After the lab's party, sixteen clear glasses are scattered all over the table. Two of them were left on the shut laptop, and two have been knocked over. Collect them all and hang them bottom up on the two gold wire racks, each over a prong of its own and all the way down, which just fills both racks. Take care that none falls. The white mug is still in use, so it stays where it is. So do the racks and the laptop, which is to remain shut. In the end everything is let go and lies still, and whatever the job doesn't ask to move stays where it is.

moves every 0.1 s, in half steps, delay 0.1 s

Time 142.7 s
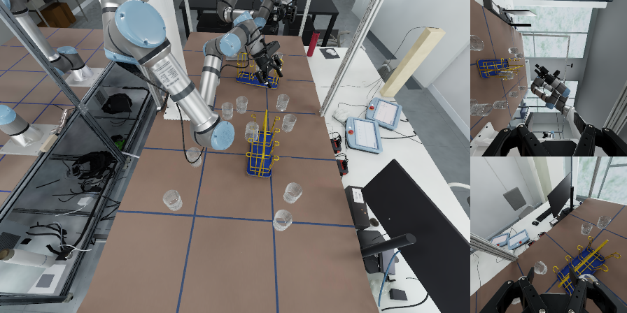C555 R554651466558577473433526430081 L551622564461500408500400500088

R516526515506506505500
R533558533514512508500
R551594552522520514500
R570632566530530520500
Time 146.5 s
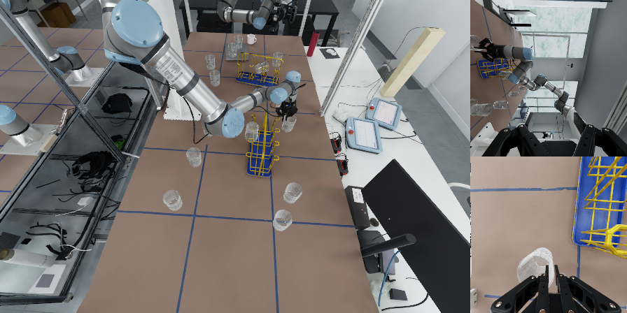C555 R583733484506600500400506505012 L552622564461500408500400500088

R497472498500500503494
R498460499502500501495
R500448500502500501495
R503444500
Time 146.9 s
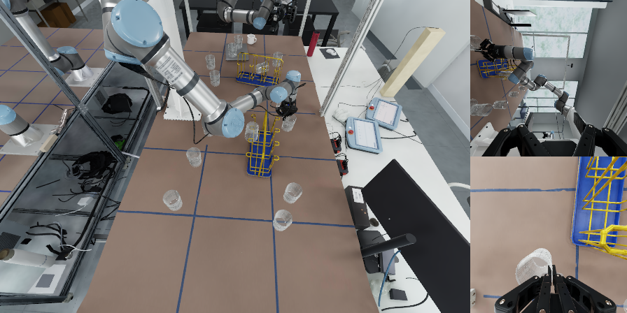C555 R582731484505600499400505505006 L552622564461500408500400500088

R501446498
R501458498
R501470498
R501480498
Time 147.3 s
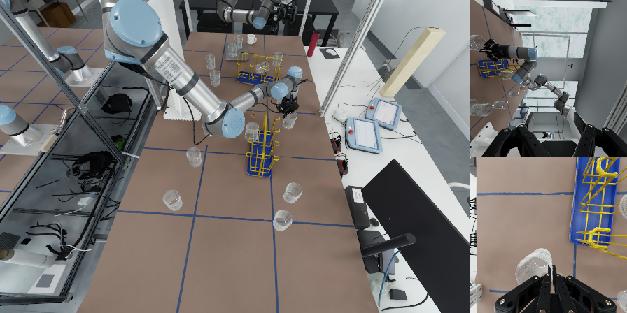C555 R582726484505600500400505505006 L552622564461500408500400500088

R503488500
R503492500
R501496498
hold
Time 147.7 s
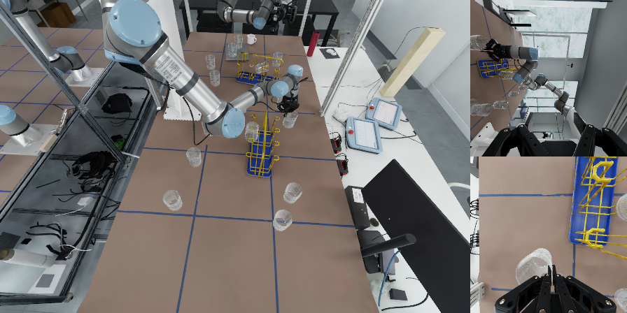C555 R582723484505600500400505505006 L552622564461500408500400500088

hold
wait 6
R502500504500498497495
R506494515502490494495
R510484533507476488495
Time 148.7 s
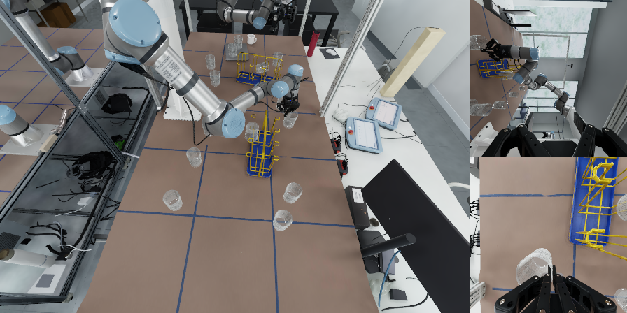C555 R582723484506600500400506505006 L552622564461500408500400500088

R516470555513460480495
R522454577518444471495
R525436599522428461495
R523416618525416451495
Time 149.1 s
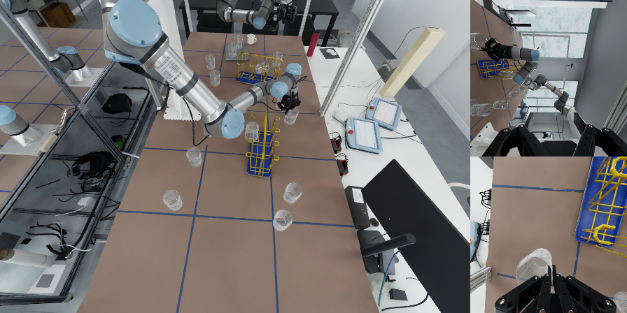C555 R584720490513599505401513492006 L552622564461500408500400500088

R518396635527404442495
R511374647528396431495
R498352654528390421495
R482330658528388411495
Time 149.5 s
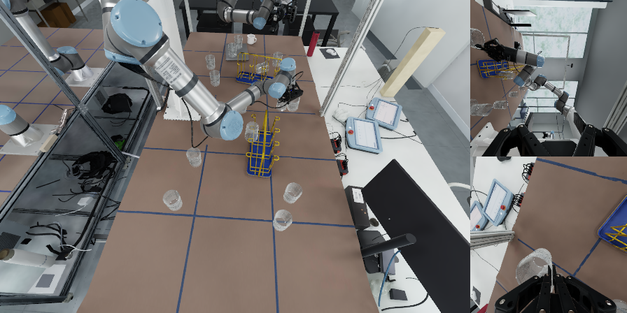C555 R587709505529593524417537459006 L552622564461500408500400500088

R465310654527388402495
R445292647528390395495
R428280634527396389495
R436328597521424413495
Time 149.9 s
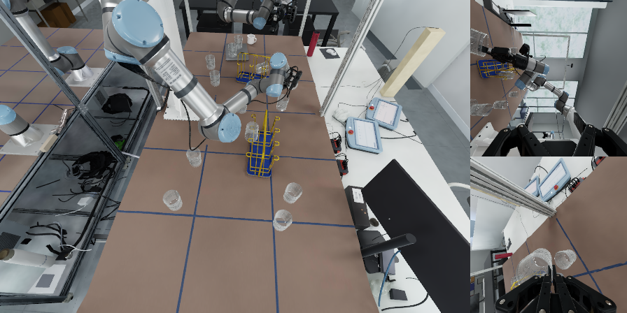C555 R584688523544574552463567436006 L552622564461500408500400500088

R424324583523430411495
R412320569523436407495
R398308561525436401495
R384300550528438395495
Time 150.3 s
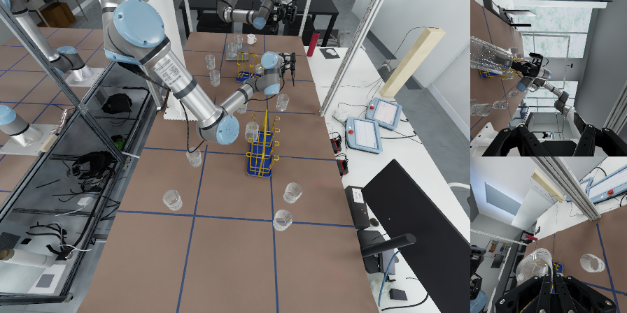C555 R576666535547549573512578439006 L552622564461500408500400500088

R378304535529444396495
R377316519530452402495
R384336507528462411495
R396360498526470424495
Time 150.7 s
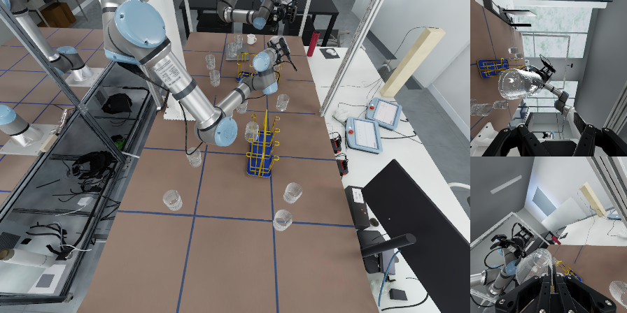C555 R562643540543520588557569456006 L552622564461500408500400500088

R414388494522478439495
R435418493517484455495
R458448496510490470495
R475470496506494482495
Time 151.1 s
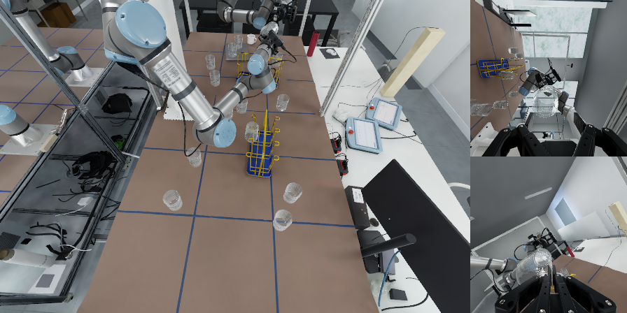C555 R552629539536501593578554469006 L552622564461500408500400500088

R487484497503498492495
R493490500
R494494501
R496496502
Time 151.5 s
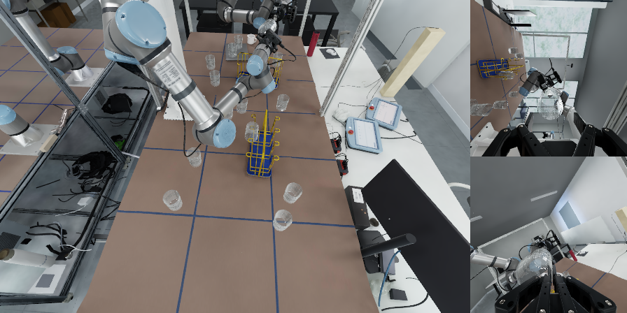C555 R549627539535498594581550471006 L552622564461500408500400500088

hold
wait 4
R504500511 L498500493
R509498522 L496500489
R513498533 L493500482
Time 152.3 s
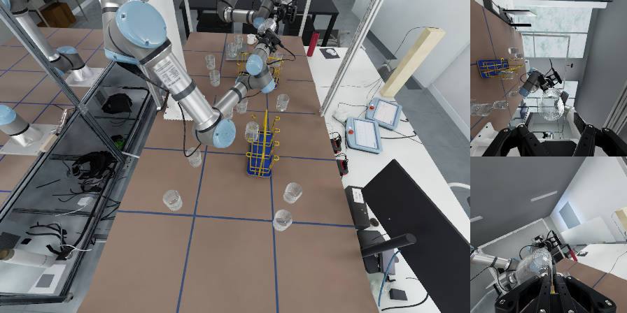C555 R549626539535497594581551471006 L552622564461500408500400500088

R515496539 L491500478
R515496539 L490498477
R515496539 L490498477
R513496535 L490498480
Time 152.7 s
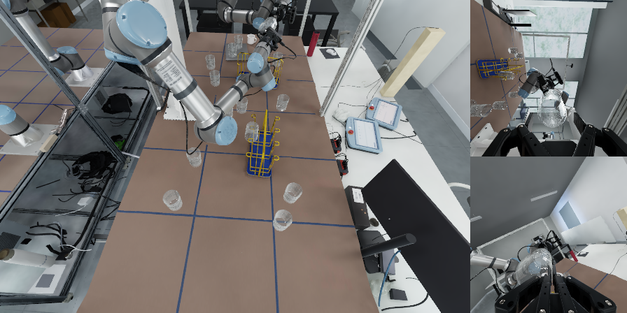C555 R551626543535497594581551471006 L551622563461500408500400500088

R511496531 L491500483
R509496522 L494500488
R505498514 L496500492
R502498507 L496500495500500500493
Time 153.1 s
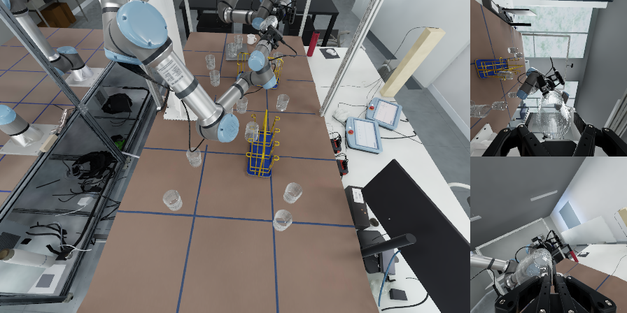C555 R552626547535497594581551471006 L550622561461500408500400500088

R502500504 L498500496500500500493
L498498496500500500460
L498500496500502500460
R500498503500500500540 L500498497500502500460
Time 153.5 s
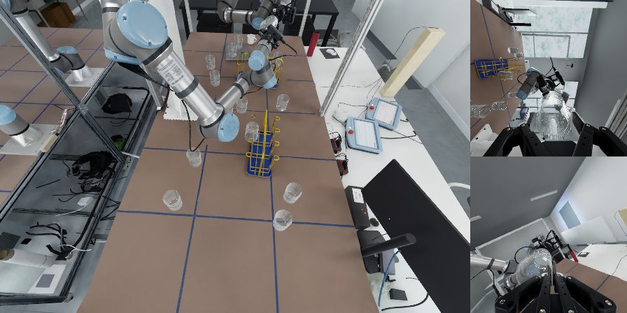C555 R552626547535497594581551471006 L550622561461500408500400500084

R500498500501500498540 L498500499500502500460
R496492492500500500540 L504492508500500500470
R492484484500500500540 L507484518500500500470
R488476476500500500540 L512478527500500500470
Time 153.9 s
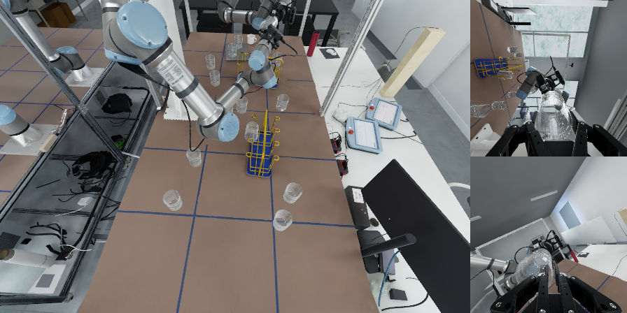C555 R552625547535497594582550471026 L550621560460500408500400500071

R487474467498500499540 L516470535
R488470463498500499540 L518470539
R490476467498500499540 L516474532
R494482475500500500533 L513482525
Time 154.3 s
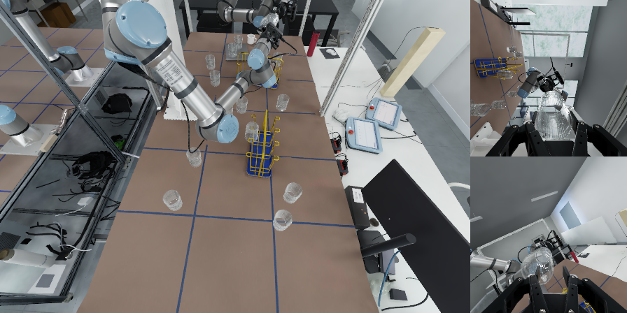C555 R550622545534497594582550472063 L551618563460500408500400500071

R496490482500500500519 L509490517
R499496489500500500505 L507494513
R499498492 L506498509
R500500493 L504500508
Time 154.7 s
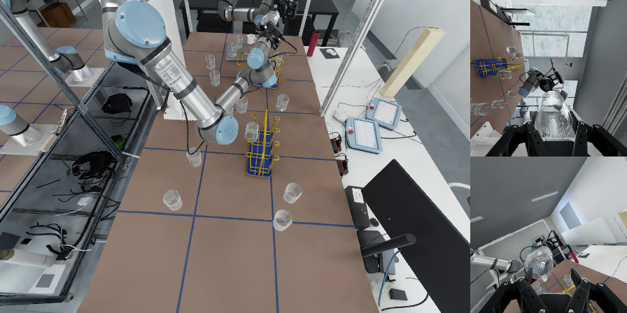C555 R550620543534497594582550472088 L552616565460500408500400500071

R501500496 L504500505
R501500496 L502500504
hold
hold
